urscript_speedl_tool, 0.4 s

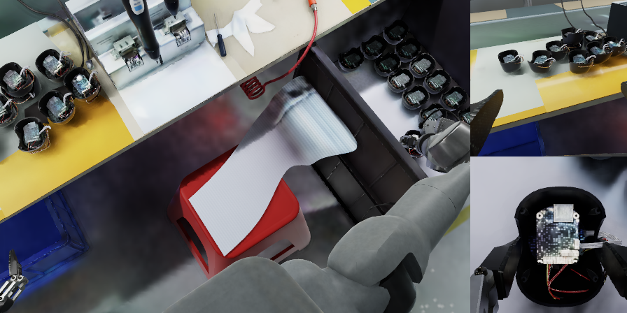R 576 1419 510, 9 93 35, 97 0 -26, 67. L -484 914 98, -29 28 92, 95 -1 30, 100. Camera 1089, 0 95 31, 100 0 0

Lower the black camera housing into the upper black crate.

speedl(in_tool([-0.006, 0.000, 0.018, 0.00, 0.00, 0.00]), a=5) # right
rq_move(129) # right
speedl(in_tool([0.000, 0.000, 0.000, 0.00, 0.00, 0.00]), a=5) # left
rq_move(0) # left
